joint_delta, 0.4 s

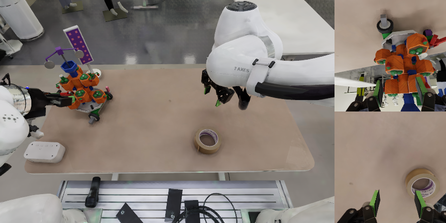R joints 18 -12 11 -127 2 115 87, 423 -167 175, -1 0 -100, -85 -53 1, 67. L joints 13 -57 -14 -170 -51 149 -128, 405 395 208, 65 -20 -73, 26 96 -2, 63. Camera -10 -1 721, 56 2 -83, 0 -100 -2

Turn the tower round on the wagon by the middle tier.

R500500500500500500500501 L576553608580609336552501
